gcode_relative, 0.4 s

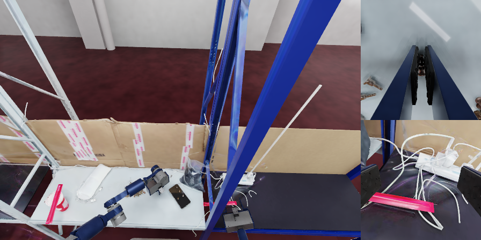R 388 -400 127, 93 -1 -37, 10 -96 27, 86. L 487 66 13, -3 -3 -100, -63 78 0, 6. Camera -43 -56 1281, 70 -1 -71, 1 -100 2

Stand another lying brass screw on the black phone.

T2 G91 G1 X-0.2 Y-2.6 Z7.7 A-2.3 B-1.6 C2.8 S0.0
